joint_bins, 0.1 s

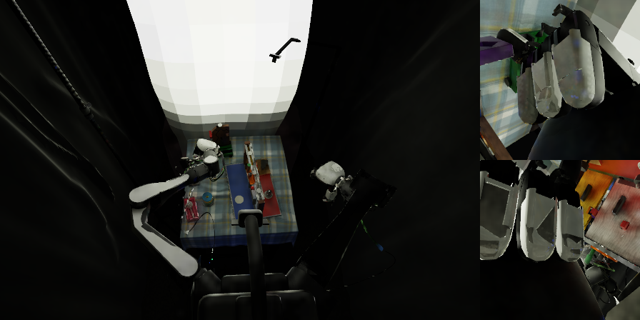R joints -95 -23 50 9 72 -40, 362 -324 124, -6 46 -89, -94 -33 -11, 85, tips 37 131 72, 41 19 87, 26 79 3, 39 82 -12, 57 74 -22. L joints 15 -76 70 69 56 -4, 514 169 78, -8 -1 -100, 99 11 -8, 27, tips 23 -99 80, 24 -49 85, 19 -76 14, 35 -76 4, 52 -75 -7. Camera -126 46 1162, 52 -3 -85, -4 -100 1

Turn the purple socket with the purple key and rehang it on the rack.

128 128 128 128 128 128 242 128 128 128 128 128 128 128 128 128 128 128 128 128 128 128 129 134 123 130 120 114 11 128 128 128 128 128 128 128 128 128 128 128 128 128 128 128
